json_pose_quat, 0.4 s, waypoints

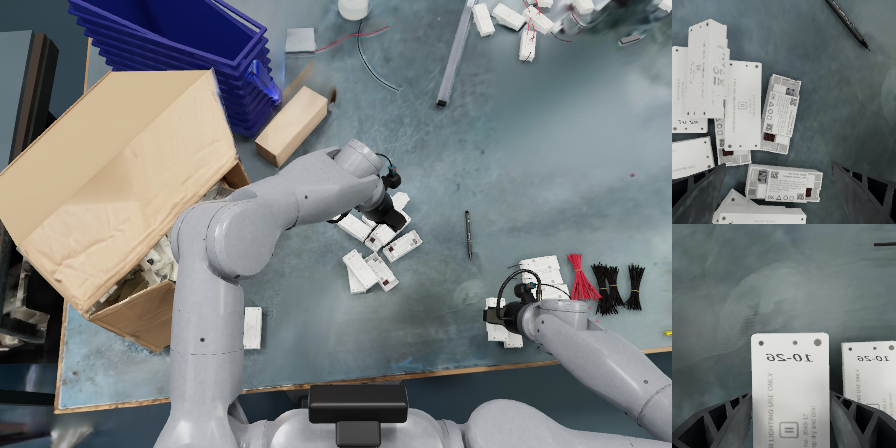R 269 -348 76, 27 14 -95, -3 -99 -15, 38. L 454 -93 173, -1 -35 -94, -69 -68 26, 57. Camera 50 34 1220, 36 -1 -93, 0 -100 1
{"right": {"position": [0.269, -0.348, 0.076], "rotation": [0.072, -0.988, 0.027, -0.134], "gripper": 0.038}, "left": {"position": [0.454, -0.093, 0.173], "rotation": [0.167, 0.915, -0.363, 0.062], "gripper": 0.057}}

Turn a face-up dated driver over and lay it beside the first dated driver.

{"right": {"position": [0.261, -0.345, 0.045], "rotation": [0.006, -0.995, 0.000, -0.104], "gripper": 0.022}, "left": {"position": [0.459, -0.089, 0.166], "rotation": [0.073, 0.917, -0.384, 0.075], "gripper": 0.062}}
